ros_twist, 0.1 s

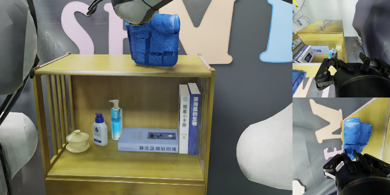R 503 22 549, 85 -13 -51, -50 7 -86, 31. L 346 369 388, 46 1 -89, 0 100 1, 88. Camera -426 -48 566, 96 6 -29, 6 -100 0

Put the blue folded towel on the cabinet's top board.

right_twist: {linear: {x: 0.187, y: 0.005, z: -0.042}, angular: {x: 0.02, y: 0.20, z: 0.01}}
right_gripper: {position: 0.000}
left_twist: {linear: {x: 0.000, y: 0.000, z: 0.000}, angular: {x: 0.00, y: 0.00, z: 0.00}}
left_gripper: {position: 0.087}
